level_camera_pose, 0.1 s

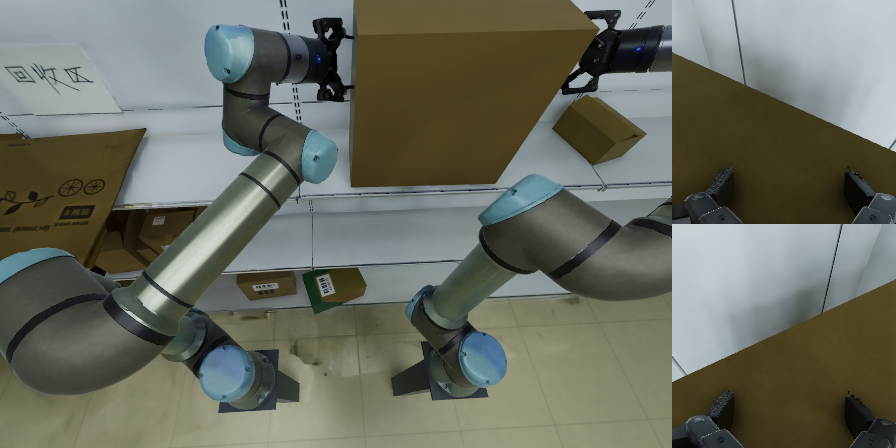R 462 358 658, -74 38 55, 2 83 -55, 88. L 32 357 639, 63 41 66, -3 -84 54, 88. Camera 1757, -1 85 53, 100 1 0
R615590414426538555502583445088 L508589410563541566497416554088

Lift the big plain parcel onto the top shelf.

R615590415426538555502584445088 L508590410563541566497416554088
